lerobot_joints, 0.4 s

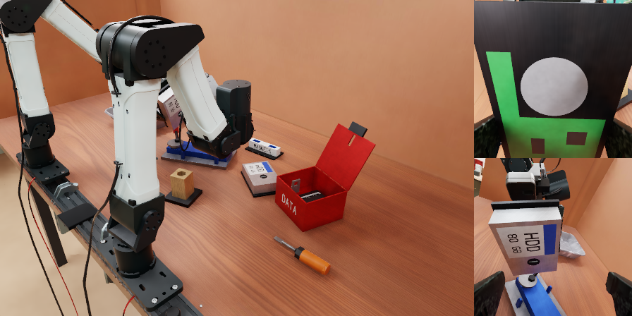R joints 8 99 32 66 -72 -23, 314 -46 207, 18 98 -1, 91 -17 37, 91. L joints -7 94 46 -5 72 75, 306 57 174, 10 -96 -25, -92 1 -39, 78. Camera -183 -695 521, 60 62 -50, 72 -70 0
{"right_j1.pos": 7.7, "right_j2.pos": 98.7, "right_j3.pos": 32.0, "right_j4.pos": 65.6, "right_j5.pos": -72.5, "right_j6.pos": -22.7, "right_grip.pos": 100, "left_j1.pos": -6.9, "left_j2.pos": 93.8, "left_j3.pos": 45.9, "left_j4.pos": -4.6, "left_j5.pos": 72.2, "left_j6.pos": 74.8, "left_grip.pos": 86}

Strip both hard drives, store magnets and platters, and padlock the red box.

{"right_j1.pos": 10.6, "right_j2.pos": 99.2, "right_j3.pos": 34.6, "right_j4.pos": 60.3, "right_j5.pos": -76.8, "right_j6.pos": -27.6, "right_grip.pos": 100, "left_j1.pos": -7.0, "left_j2.pos": 92.8, "left_j3.pos": 46.0, "left_j4.pos": -3.6, "left_j5.pos": 71.8, "left_j6.pos": 74.0, "left_grip.pos": 40}
